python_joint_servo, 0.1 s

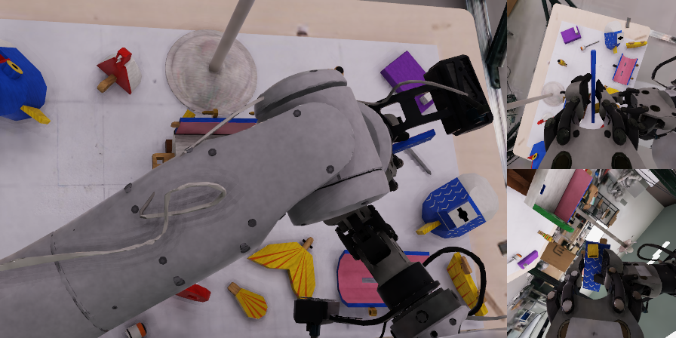R joints -63 -34 -5 -121 -169 -13 59, 289 -88 234, 88 39 -26, -3 60 80, 33. L joints 55 -78 -33 -108 59 -10 -65, 326 -127 281, 23 -64 -73, -95 -30 -4, 7. Camera 147 199 852, 26 -28 -92, -8 -96 27
right.servo_j([-1.092, -0.593, -0.091, -2.111, -2.941, -0.220, 1.023])
right.gripper.move(0.033)
left.servo_j([0.962, -1.358, -0.583, -1.880, 1.033, -0.176, -1.143])
left.gripper.move(0.007)

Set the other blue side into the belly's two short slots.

right.servo_j([-1.100, -0.583, -0.097, -2.121, -2.951, -0.218, 1.029])
right.gripper.move(0.034)
left.servo_j([0.946, -1.340, -0.601, -1.910, 0.993, -0.191, -1.196])
left.gripper.move(0.000)
